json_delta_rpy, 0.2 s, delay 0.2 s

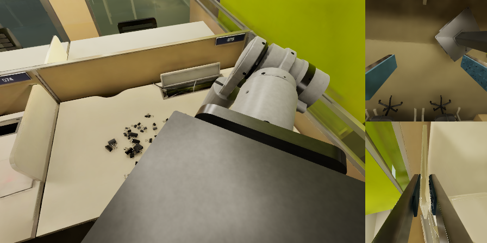R -118 -695 85, -20 -95 -22, 13 20 -97, 12. L 414 411 400, -4 -5 -100, -66 -75 6, 94. Base. Head -63 52. Camera 28 -58 861, 29 -53 -80, -89 -45 -2

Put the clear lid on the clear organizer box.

{"right": {"position": {"x": 4.7, "y": 5.9, "z": 6.3}, "rotation": {"roll": -2.2, "pitch": 1.9, "yaw": 1.3}, "grip": 0.00}}
